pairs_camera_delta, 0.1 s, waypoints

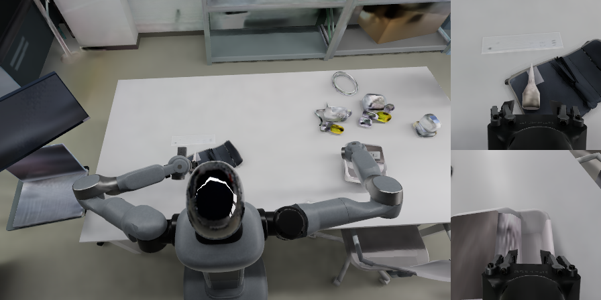R 785 120 1355, 60 39 70, -20 92 -34, 41. L -194 76 1361, 3 1 100, 100 3 -3, 65. Camera 1339, -1 -51 -86

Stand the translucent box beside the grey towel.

R: position x=-4 y=+21 z=-11 rotation rx=-0.1 ry=+0.1 rz=+0.9 grip=-1 | L: position x=+0 y=+0 z=+0 rotation rx=+0.2 ry=-0.2 rz=+0.2 grip=+1
